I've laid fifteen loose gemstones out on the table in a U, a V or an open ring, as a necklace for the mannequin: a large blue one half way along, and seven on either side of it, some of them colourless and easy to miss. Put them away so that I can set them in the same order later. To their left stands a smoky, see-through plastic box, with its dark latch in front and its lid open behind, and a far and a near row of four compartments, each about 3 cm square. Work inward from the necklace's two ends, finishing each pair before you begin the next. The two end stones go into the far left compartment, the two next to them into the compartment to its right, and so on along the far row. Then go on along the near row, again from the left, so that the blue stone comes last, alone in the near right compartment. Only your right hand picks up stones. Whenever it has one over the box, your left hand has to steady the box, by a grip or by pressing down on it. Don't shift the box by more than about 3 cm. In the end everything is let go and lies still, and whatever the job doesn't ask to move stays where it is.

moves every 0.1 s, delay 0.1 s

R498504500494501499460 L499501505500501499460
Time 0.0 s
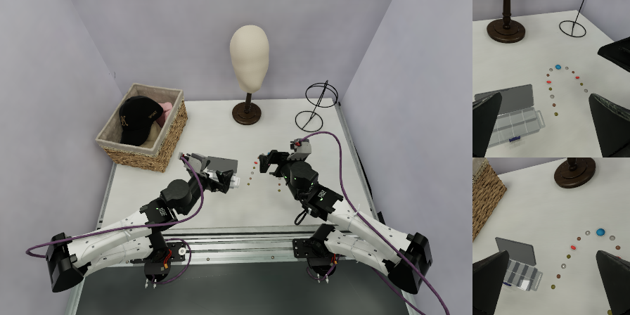C558 R533680363474518595592535519097 L487674350552501585584480449096

R495507501489503499460 L499502509500501499460
R489514501481505498460 L497512517498503500460
R483514502477506499465 L496522521496505501460
R478524500471508499470 L494533525493507501460
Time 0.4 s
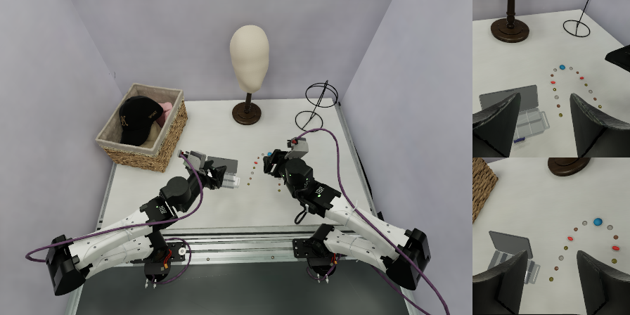C558 R531683364476530592593534513048 L485676354551503586585480451047

R478535498467509498483 L494537524491510499460
R476546495463511497500 L493541523490512497481
R474551494462511498500 L491543521489513495492
R474557491460511498500 L490545515490514493500
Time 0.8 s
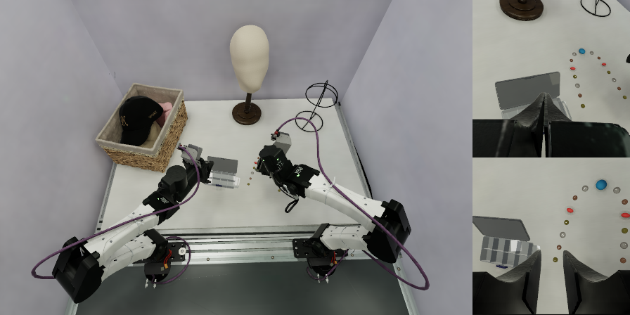C558 R523696366486559579595529495025 L478691364550516585586478453000

R476560489459511498500 L489544511491514491500
R482555489459512498500 L492540505494513489500
R486550490460512499500 L494535501497512489500
R493539490463512499500 L499525497501511490500
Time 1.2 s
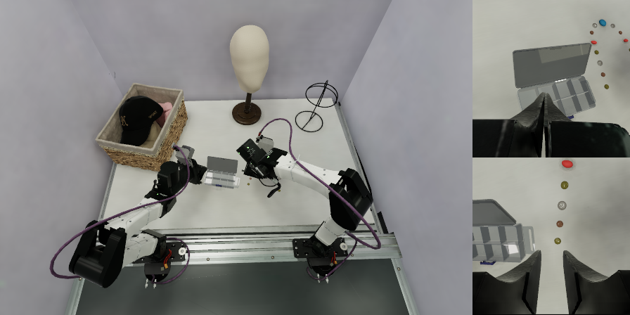C558 R515715365497586551595518476025 L469712368555529578583467455000

R496532488466510499500 L502516496504509491500
R498520487470508499500 L505504497507507492500
R499511488474507499500 L506499498509505493500
R500502489481505500500 L505491501509504495500
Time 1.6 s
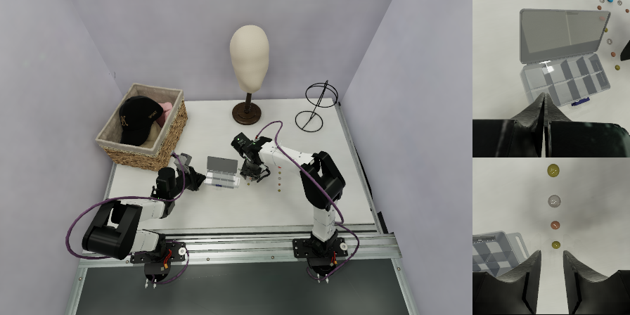C558 R513728365503598522593505463025 L468724365560531573578460453000

R502497490488503500500 L504487503509503496500
R502494490493502500500 L504483505508502496500
R501493493496501500500 L503485504507502497500
R501493496497501500500 L502489502505502497500
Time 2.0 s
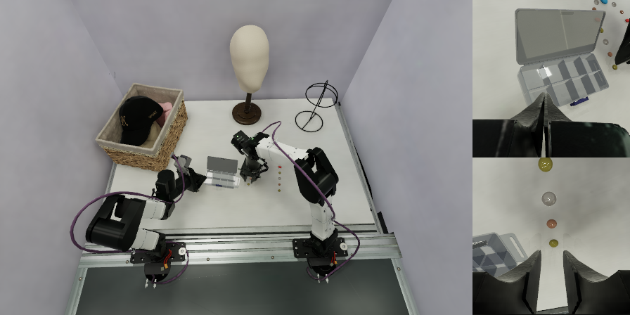C558 R514729363504599511592501460025 L468724365562527574577460450000

R500493497 L502491501504502498500
R500493498 L502493501503501498500
R500495500 L502497500
R501498500
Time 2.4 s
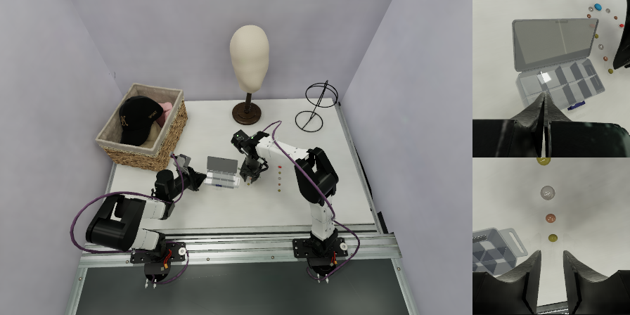C558 R513728363503599509591501460025 L469721366563523574575461448000

hold
hold
hold
hold
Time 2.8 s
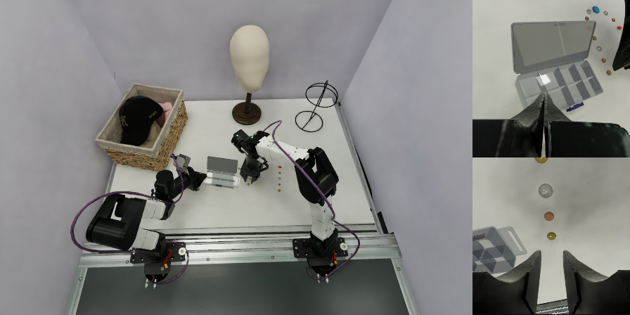C558 R514727362504600509591500459025 L469721366564522574575460447000

hold
R499506501 L498504498498499501500
R499512501 L497506497496499502500
R500516501 L496508496496499502500
R500519500 L496509497496499503500
R502521498 L496508497496499503500
R503521496 L497508497496498503500
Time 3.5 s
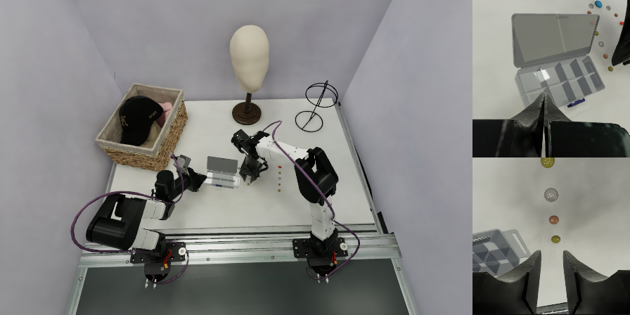C558 R513728364503599510591502459025 L469723365563525573575459449000

R503520496 L496510497496498503500
R503519496 L495510498497498503500
R503519497 L494512498496497504500
R504519496 L494514497496497505500
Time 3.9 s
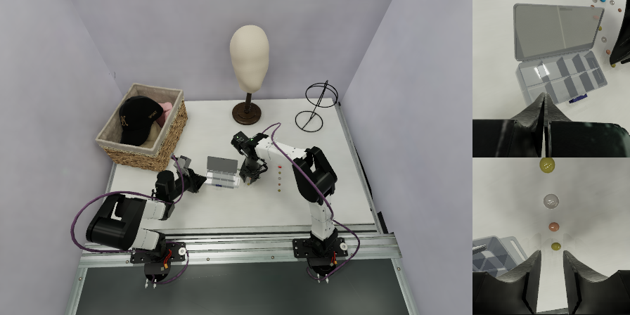C558 R513731364503599510591502459025 L468724364563527573576458450000

R504516496 L494517497495497505500
R504514496 L493519497494497506500
R504512496 L494519496494498506500
R504511496 L494518496494498506500
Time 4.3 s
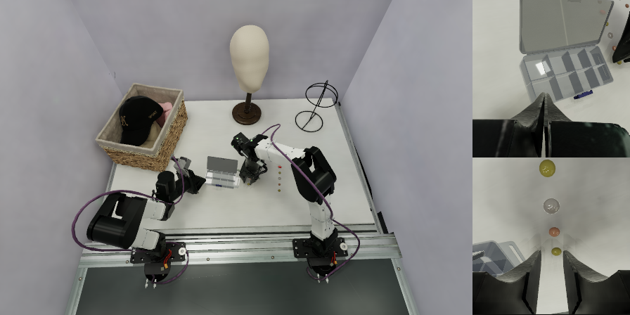C558 R513733364502599510591502459025 L467727364561530573577458453000

R504511495 L495516497495498505500
R504511495 L495516496495498505500
R504510495 L495515496495498505500
R503507497 L495515496495498505500
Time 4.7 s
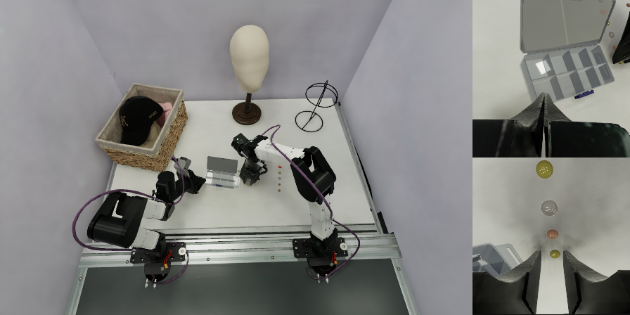C558 R513734363503599510591501459025 L467727364561531573578458453000

R502506498 L495516496495498505500
R502506498 L495516496495498505500
R502506498 L495515496495499505500
R502506498 L495515496495499505500
R502506498 L495515496494499504500
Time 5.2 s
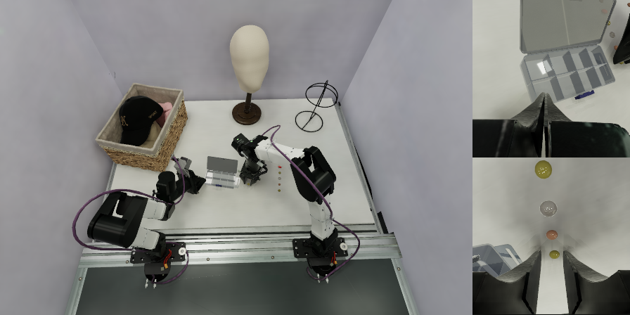C558 R513734363503600509591501459025 L467727364561531573578459453000

R502506498 L495514496494498504500
R502506498 L495513496495498503500
R502506498 L495513496495498503500
R502506498 L495513496494498503500
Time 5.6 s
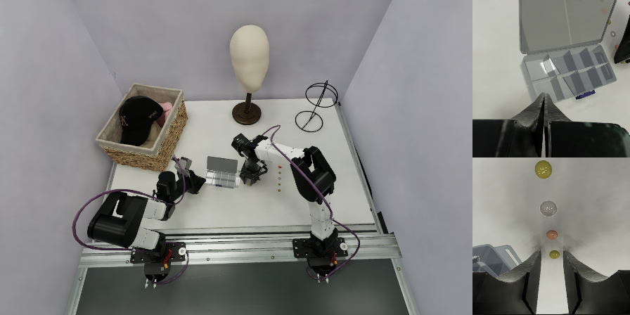C558 R513734363503600509591501459025 L467727364561531573578460452000

R502506498 L495513496494498503500
R502506498 L495513496494498503500
R502506498 L495513496494498503500
R502506498 L495513496494498503500
R502506498 L495513496494498503500
R502506498 L495513496494498503500
R502506498 L495513496494498503500
R502505498499500499476 L494513496494498503500
R502505498499500499476 L494514495494498503500
R504505497499500498484 L494515495493498503500
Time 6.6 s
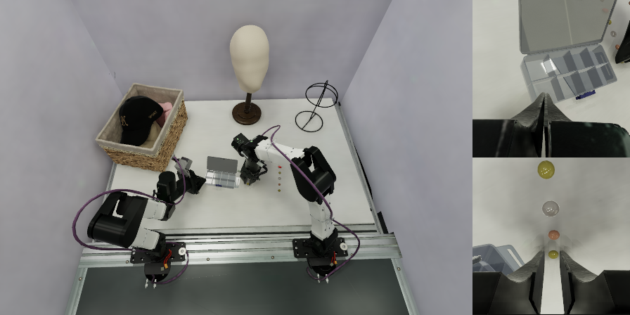C558 R513734363502600510591502459014 L467727364560531573578460452000

R505505496499500497492 L494515495493498503500
R505491496499500497492 L494515495493498503500
R505476496499500498492 L494515495493498503500
R498459498502499499492 L494515495493498503500
R490443501506498500492 L494515495493498503500
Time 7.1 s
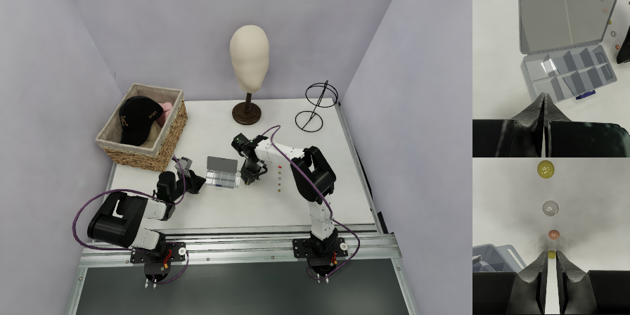C558 R513734363503600508591501459010 L467727364560531573578460452000

R463435513513497504492 L494515495493498503500
R442435520519496507492 L494516495493498503500
R425448522521495509492 L494515495493498503500
R421468522521495508492 L494515495493498503500
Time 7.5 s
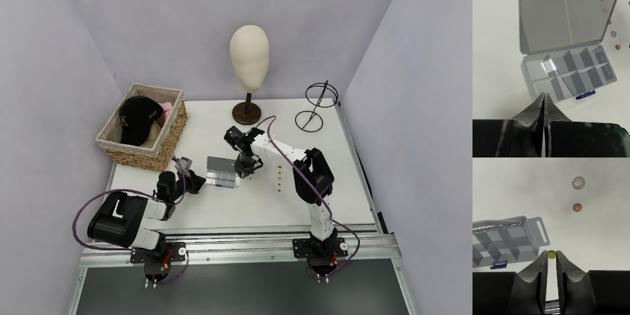C558 R503720366499598518592507462010 L467727364560531573578461452000

R425489522519497506492 L494515495493498503500
R427497525519498506492 L494516495493498503500
R439497525520499507492 L494515495493498503500
R450495524520499509492 L494515495493498503500
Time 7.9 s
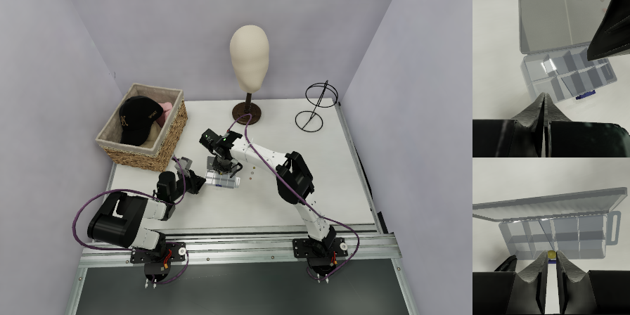C558 R482722370495595531594515470010 L467727364560531573578461452000

R470488518516500508492 L494515495493498503500
R481483516512501507491 L494516495493498503500
R489484512508501505492 L494515495493498503500
R492484508506501504491 L494515495493498503500
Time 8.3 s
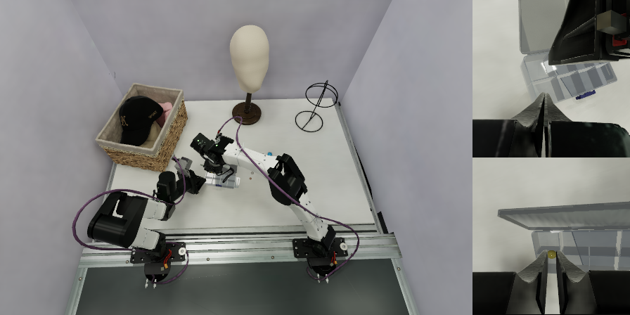C558 R474724373491591541594522473010 L467727364560531573578461452000

R493485506505500504492 L494515495493498503500
R493485506505500504492 L494515495493498503500
R494494504503500502492 L494515495493498503500
R497504502501500500492 L494515495493498503500
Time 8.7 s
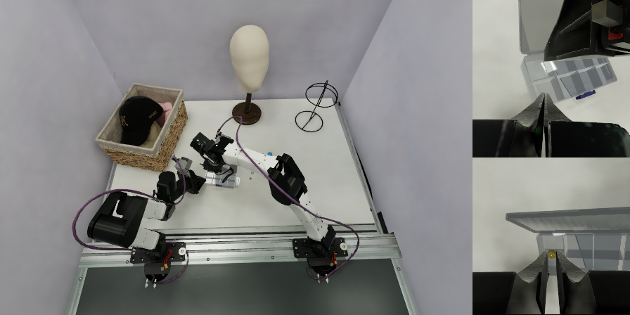C558 R473723374490590543593524473010 L467727364560531573578461452000

R498510500500500498492 L494516495493498503500
R499515499499500497492 L494515495493498503500
R499515498498500497492 L494515495493498503500
R499510498 L494515495493498503500
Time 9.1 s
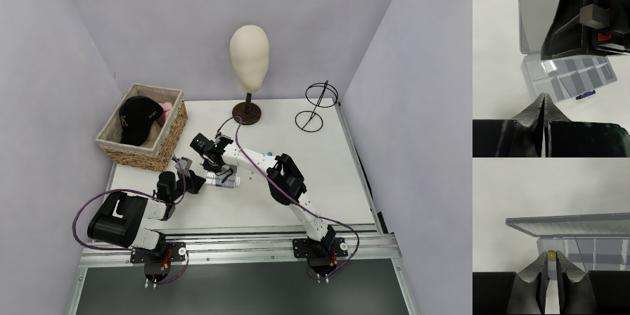C558 R473725375491590543594523473010 L467727364560531573578461452000

R498503498 L494516495493498503500
R497498499 L494516495493498503500
R497498499 L494515495493498503500
R497498499 L494515495493498503500
R497498499 L494515495493498503500
R497498499 L494515495493498503500
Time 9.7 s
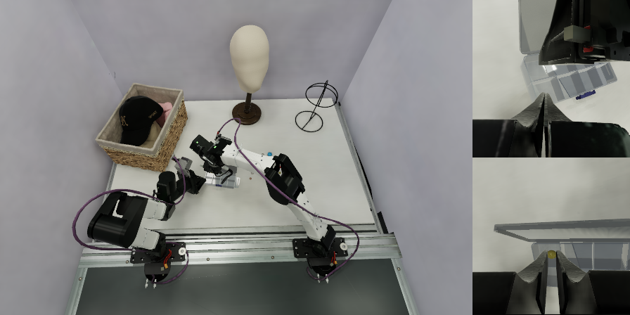C558 R473727375492590543594521472010 L467727364560531573578461452000

R498498499 L494515495493498503500
R499499498 L494516495493498503500
L494515495493498503500
L494515495493498503500
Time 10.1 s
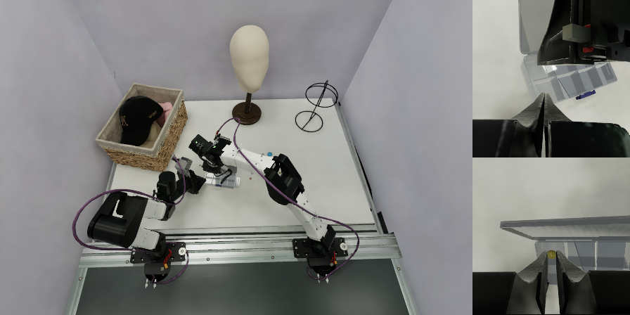C558 R472727375492590543594521473010 L467727364560531573578461452000

L494516495493498503500
L494515495493498503500
L494515495493498503500
R500503500500500501514 L494515495493498503500
R500506500500500501507 L494515495493498503500
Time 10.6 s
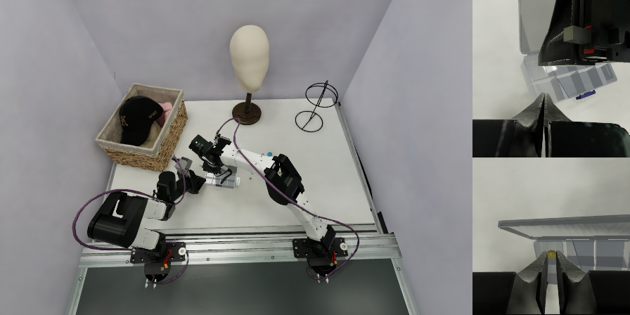C558 R472727374492590542594521473010 L467727364560531573578461452000

R500492500500500500506 L494515495493498503500
R500479500 L494516495493498503500
R517470496498497499500 L494515495493498503500
R532464492497495498500 L494515495493498503500
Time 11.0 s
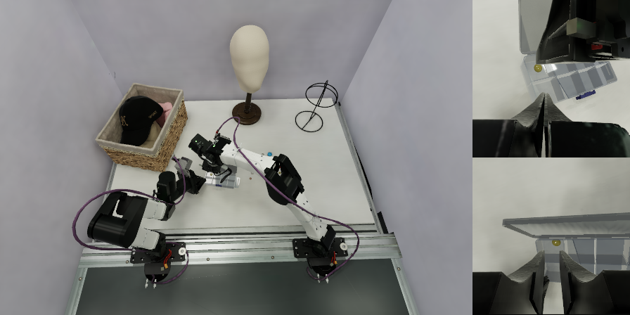C558 R472724375492590543594521473017 L467727364560531573578461452000

R560472483494492496508 L494515495493498503500
R580471479493489495508 L494515495493498503500
R590474480492486496506 L494515495493498503500
R588478483492484497500 L494515495493498503500
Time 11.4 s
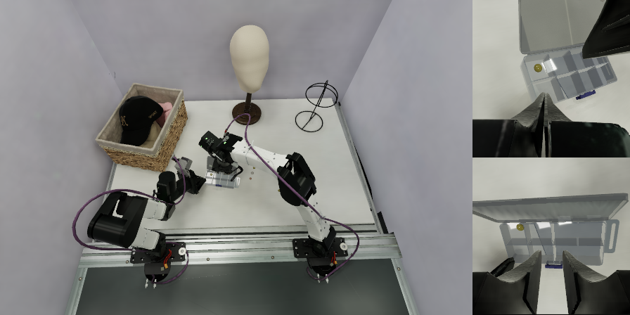C558 R488719369496593535596513476024 L467727364560531573578461452000

R583488481491481497500 L494515495493498503500
R582498477490479496500 L494515495493498503500
R582505474489478495500 L494515495493498503500
R583508474489478496500 L494515495493498503500
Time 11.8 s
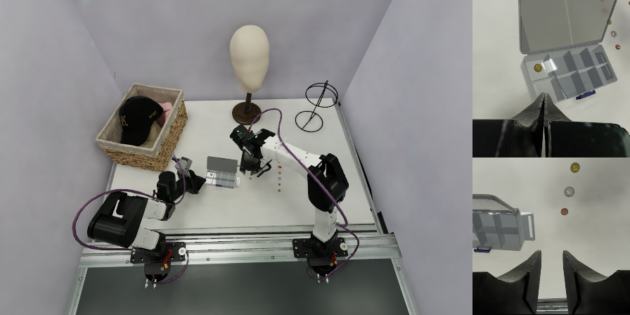C558 R515716365497597526599507486024 L467727364560531573578461452000

R579517475490479496500 L494515495493498503500
R576526475490479496500 L494516495493498503500
R554533479492481497500 L494515495493498503500
R533537486494482499500 L494515495493498503500
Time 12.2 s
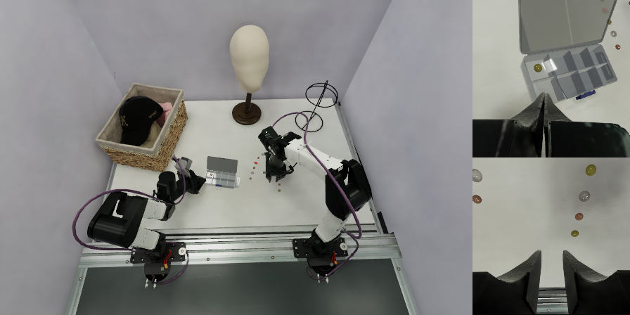C558 R540721358501599514600499499024 L467727364560531573578461452000

R512525494497486501500 L494515495493498503500
R502514499500490503500 L494515495493498503500
R500508499500494503500 L494515495493498503500
R500506497499496502500 L494515495493498503500
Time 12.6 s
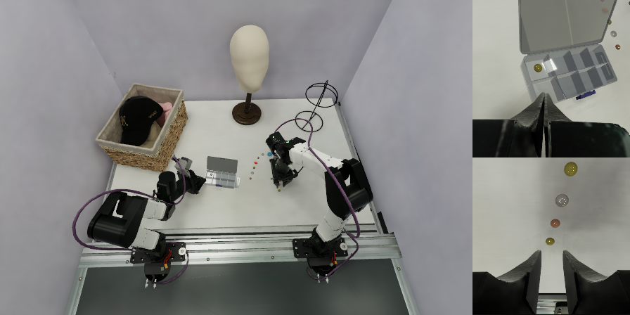C558 R546727357501599511600498510024 L467727364560531573578461452000

R501506495499497502500 L494516495493498503500
R502506494498497502500 L494515495493498503500
R502511494 L494515495493498503500
R501514496 L494515495493498503500
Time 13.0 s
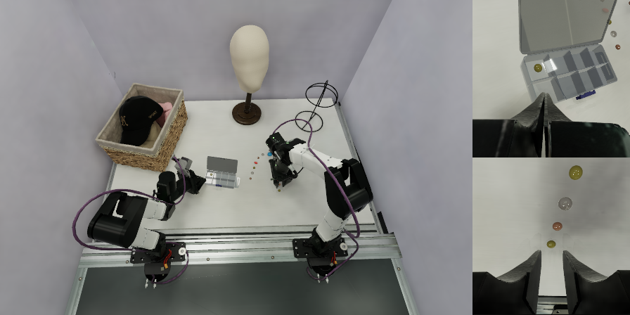C558 R546729356500599510599499512024 L467727364560531573578461452000

R500515500 L494515495493498503500
R500514502 L494516495493498503500
R500511502 L494515495493498503500
R500508502 L494515495493498503500
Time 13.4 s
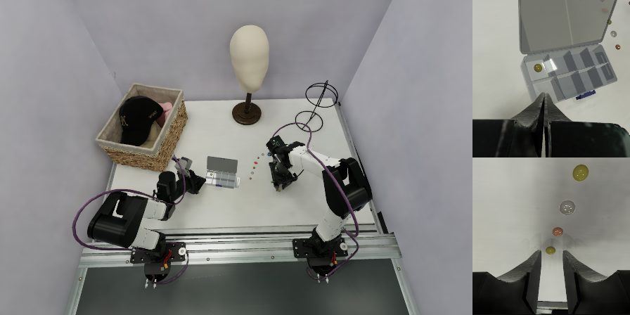C558 R546733355499600509599500514024 L467727364560531573578461452000

R500505501 L494515495493498503500
R500504501 L494515495493498503500
R501503500 L494515495493498503500
R501503499 L494515495493498503500
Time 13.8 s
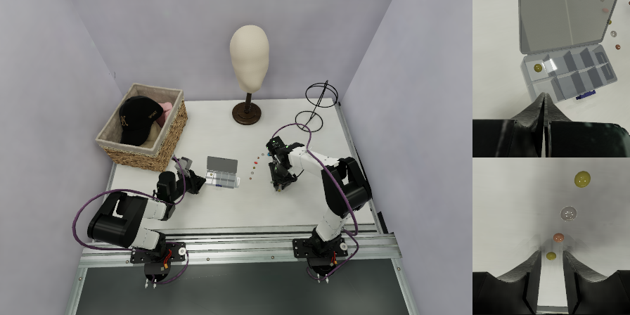C558 R546734356499599510599500514024 L467727364560531573578461452000

R501502499 L494516495493498503500
R501502499 L494515495493498503500
R501502499 L494515495493498503500
R501501499 L494515495493498503500
L494515495493498503500
L494516495493498503500
L494515495493498503500
L494515495493498503500
L494515495493498503500
L494515495493498503500
L494515495493498503500
L494515495493498503500
L494516495493498503500
R501500498 L494515495493498503500
R502500496 L494515495493498503500
R502501496 L494515495493498503500
R502502496 L494515495493498503500
R501504496500501499476 L494515495493498503500
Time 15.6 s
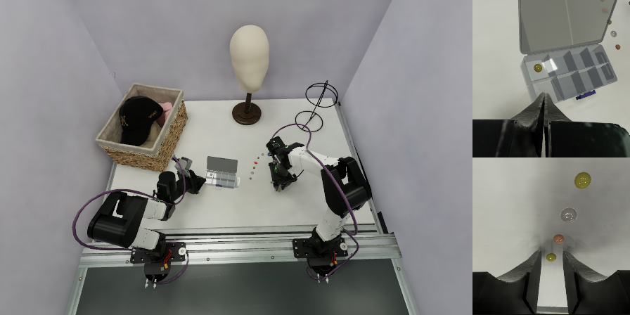C558 R546734356498599510599500514024 L467727364560531573578461452000

R502505496500501499476 L494516495493498503500
R503505496500500498484 L494515495493498503500
R505505496500500497492 L494515495493498503500
R505491496499500497492 L494515495493498503500
